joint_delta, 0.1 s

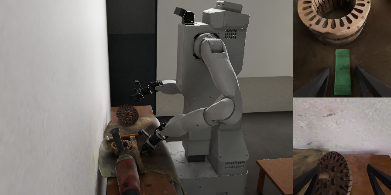R joints 30 -3 -2 125 -4 -27 1, 446 -241 174, 92 1 -38, 1 -100 -1, 89. L joints -1 63 -51 -111 59 16 -26, 404 256 9, 62 -20 -76, -35 -94 -5, 52. Camera 547 1797 919, -10 -93 -34, -99 11 0

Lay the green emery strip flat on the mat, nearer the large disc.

R498500500502500497500500 L502495498508498500505501
